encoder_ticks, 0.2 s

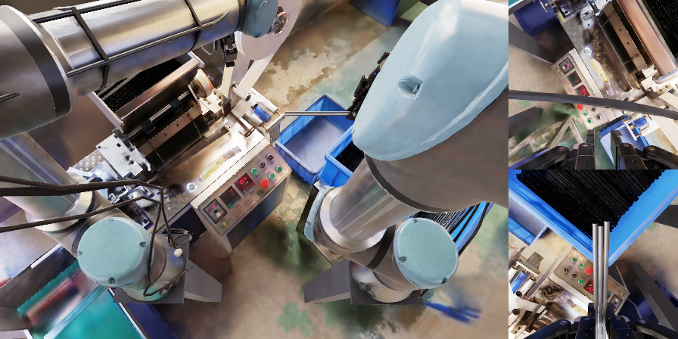R joints 64 -95 134 -121 -73 -114, 392 -234 505, 1 32 -95, -100 7 2, 14. L joints 55 -84 106 -111 -90 41, 490 95 609, 0 0 -100, 97 25 0, 21. Camera -100 17 1191, 43 2 -90, 1 -100 -2
2773,969,3569,674,1219,755,14,2674,1087,3251,784,1023,2511,21

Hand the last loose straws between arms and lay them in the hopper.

2920,1024,3443,727,1251,820,14,2548,1112,3209,802,1023,2463,21
